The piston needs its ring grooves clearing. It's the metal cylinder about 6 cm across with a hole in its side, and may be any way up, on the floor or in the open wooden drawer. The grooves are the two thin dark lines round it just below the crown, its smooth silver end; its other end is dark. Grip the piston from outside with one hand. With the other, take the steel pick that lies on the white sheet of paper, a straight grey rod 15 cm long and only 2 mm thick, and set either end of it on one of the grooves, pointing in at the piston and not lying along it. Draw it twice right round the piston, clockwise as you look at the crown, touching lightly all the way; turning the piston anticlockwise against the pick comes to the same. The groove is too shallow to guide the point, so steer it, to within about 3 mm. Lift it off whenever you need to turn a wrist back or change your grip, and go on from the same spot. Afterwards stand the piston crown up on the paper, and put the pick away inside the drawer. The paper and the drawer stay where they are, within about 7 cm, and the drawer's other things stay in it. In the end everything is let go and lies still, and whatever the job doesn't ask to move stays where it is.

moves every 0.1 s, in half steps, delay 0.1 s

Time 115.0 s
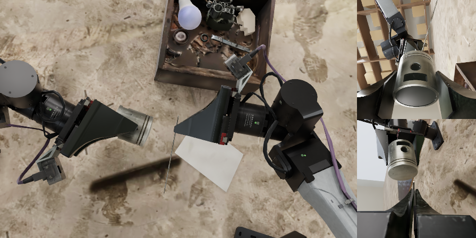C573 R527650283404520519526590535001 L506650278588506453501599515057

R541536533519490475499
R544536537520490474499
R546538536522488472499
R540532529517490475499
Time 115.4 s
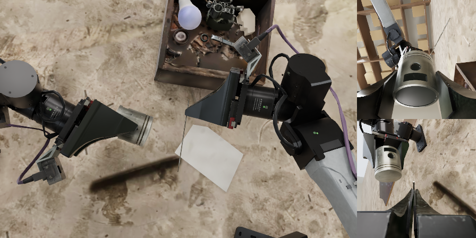C573 R532652292406528521534580549001 L506650278588506453501599515057

R543532533519488475499
R545534534520488472499
R540532529515490478499
R545534532517490475499
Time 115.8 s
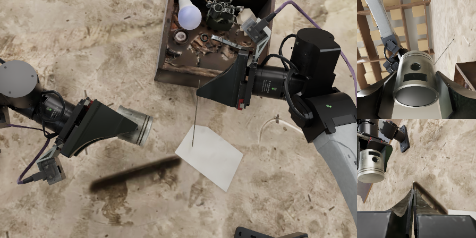C573 R538652302409534523541567563001 L506650278588506453501599515057

R548536538520490472499
R541530533517492475499
R546536538518492473499
R549538541520492470499
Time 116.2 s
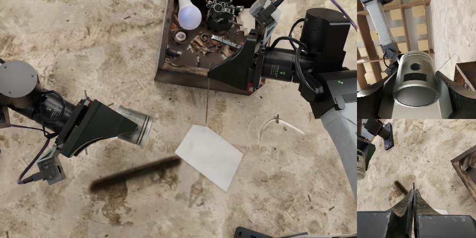C573 R543652311411539525544552573001 L506650278588506453501599515057

R544536537514494474499
R549538539516496473499
R552538543518494471499
R546534536514496474499
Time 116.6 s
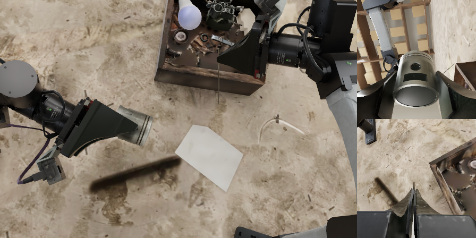C573 R548653319414543529546538581001 L506650278588506453501599515057

R549536541518496471499
R552540543520494470499
R544536537514494474499
R553542540511498470499
